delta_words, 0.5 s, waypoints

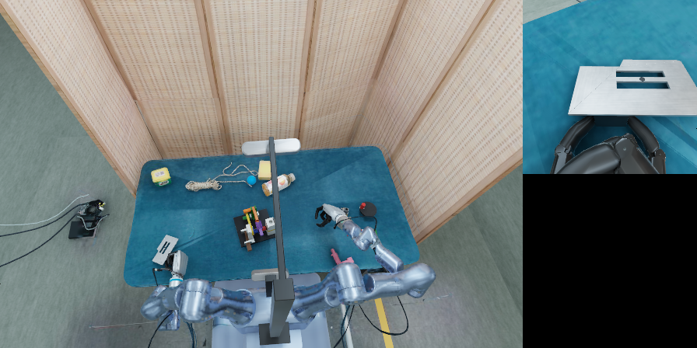R 239 1276 561, -85 51 -14, -3 21 98, 27, tips -31 99 111, -51 119 134, -52 87 95, -55 85 65, -70 83 53. L -449 1396 426, -60 75 27, 40 0 92, 34, tips 22 99 118, 45 122 139, 38 76 82, 48 74 63, 62 70 51. Camera 1406, -1 84 54, 100 1 0

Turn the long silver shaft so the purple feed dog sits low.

R left 96 down 46 away 25 tipnear 32 ccw 1 tipleft 8 open 3t500500500i500499500 L right 0 tipaway 0 close 34t500500500l500500500
